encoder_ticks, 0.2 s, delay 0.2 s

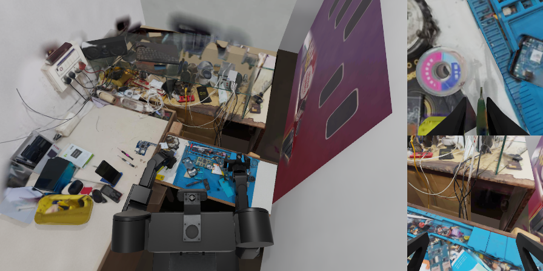R joints 5 5 -1 -104 -5 1 33, 435 -235 140, 92 0 -40, 0 -100 1, 99. L joints 19 -14 -19 72 18 -28 -60, 467 134 13, 33 -30 -89, -66 -75 1, 23. Camera -86 -17 1314, 49 -3 -87, -2 -100 2
2106,2109,2037,861,1989,2055,2418,99,2263,1889,1831,2872,2250,1733,1363,23

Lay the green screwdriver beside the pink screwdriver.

2109,2108,2038,863,1991,2054,2414,99,2255,1888,1830,2881,2248,1733,1364,0
